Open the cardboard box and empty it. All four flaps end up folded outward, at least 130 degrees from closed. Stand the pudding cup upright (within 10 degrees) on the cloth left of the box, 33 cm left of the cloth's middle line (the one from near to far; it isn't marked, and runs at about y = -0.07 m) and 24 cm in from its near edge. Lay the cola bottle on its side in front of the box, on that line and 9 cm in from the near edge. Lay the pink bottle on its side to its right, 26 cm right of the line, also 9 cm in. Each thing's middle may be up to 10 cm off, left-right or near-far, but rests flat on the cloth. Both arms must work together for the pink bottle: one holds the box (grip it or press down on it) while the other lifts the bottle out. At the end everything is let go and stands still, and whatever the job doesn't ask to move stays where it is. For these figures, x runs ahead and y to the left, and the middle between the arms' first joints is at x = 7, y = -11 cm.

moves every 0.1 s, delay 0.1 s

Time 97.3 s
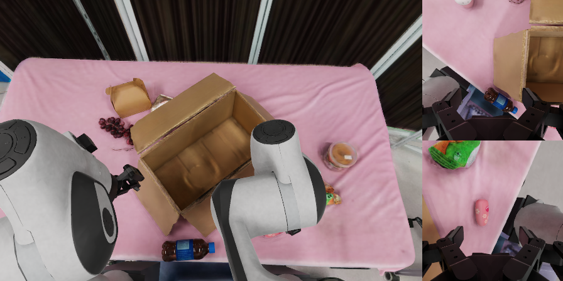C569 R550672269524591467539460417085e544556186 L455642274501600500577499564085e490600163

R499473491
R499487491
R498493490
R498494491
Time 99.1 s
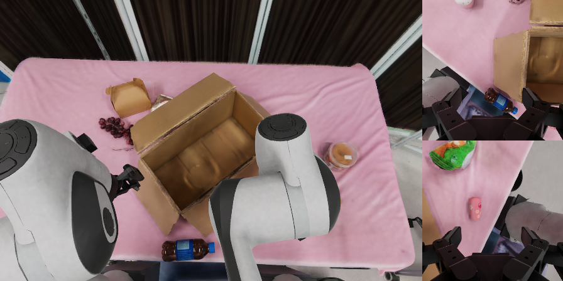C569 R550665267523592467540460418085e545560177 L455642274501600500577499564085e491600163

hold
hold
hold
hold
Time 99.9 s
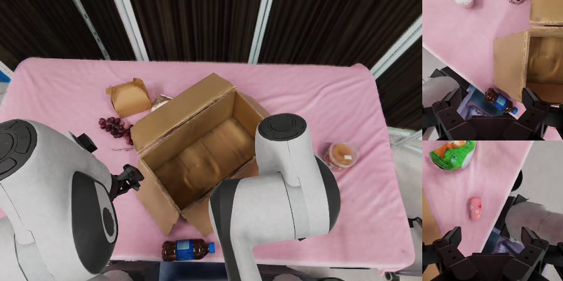C569 R550665267523592467540460418085e545560177 L455642274501600500577499564085e491600163

done
